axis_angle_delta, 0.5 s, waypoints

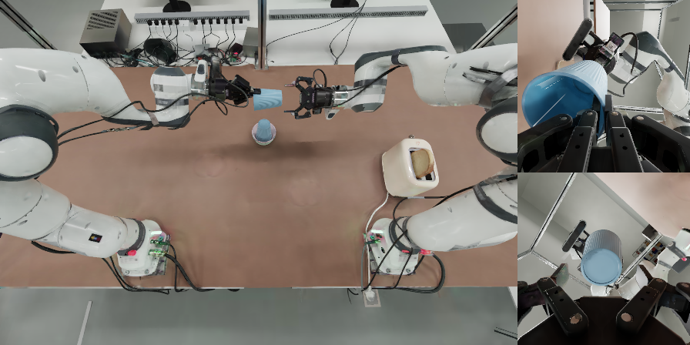R 481 -73 308, -2 100 0, -79 -1 -61, 85. L 479 29 346, 1 -99 -13, 1 -13 99, 4. Camera -52 19 932, 35 1 -94, 0 -100 -1

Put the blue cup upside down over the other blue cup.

right position: -0.2 -0.2 0.3; rotation: -0.36 -0.93 -0.08 0.3; gripper: 8.5
left position: -0.1 0.2 0.3; rotation: -0.90 -0.42 0.11 0.1; gripper: 0.0
